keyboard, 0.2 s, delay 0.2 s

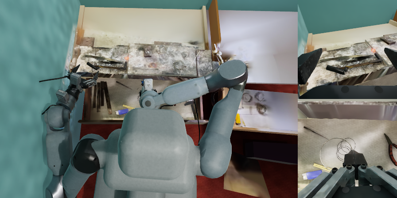R 7 1120 399, -3 88 47, 100 0 6, 1. L -287 949 460, 32 24 92, 94 0 -33, 101. Camera 1109, 1 95 30, 100 -1 0

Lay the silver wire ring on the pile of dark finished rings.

R> d1 f36 w8 x1
